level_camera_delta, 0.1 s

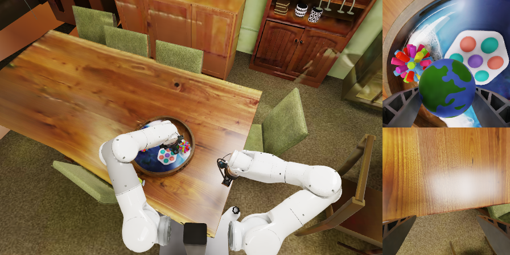R 200 1187 450, -4 98 17, 48 -13 87, 81. L -114 1210 654, 3 96 27, -91 14 -39, 52. Camera 1319, 0 84 54, 100 0 0

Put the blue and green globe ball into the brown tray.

L451524580516510507460
